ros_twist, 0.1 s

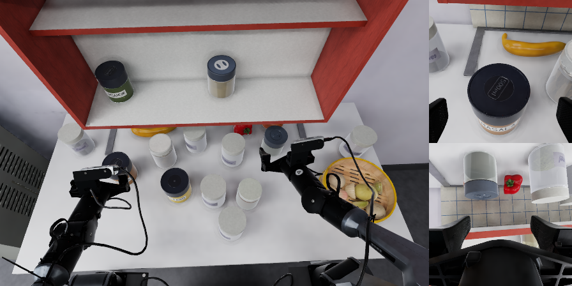R 344 -194 161, 86 18 -47, -18 98 6, 96. L 284 310 160, 85 5 -52, 7 -100 1, 96. Camera -5 1 803, 51 -1 -86, -3 -100 -1

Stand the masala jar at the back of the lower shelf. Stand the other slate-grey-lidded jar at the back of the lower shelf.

right_twist: {linear: {x: 0.042, y: -0.051, z: -0.118}, angular: {x: -0.11, y: 0.09, z: -0.23}}
right_gripper: {position: 0.097}
left_twist: {linear: {x: 0.050, y: 0.001, z: -0.063}, angular: {x: 0.00, y: 0.00, z: 0.00}}
left_gripper: {position: 0.097}
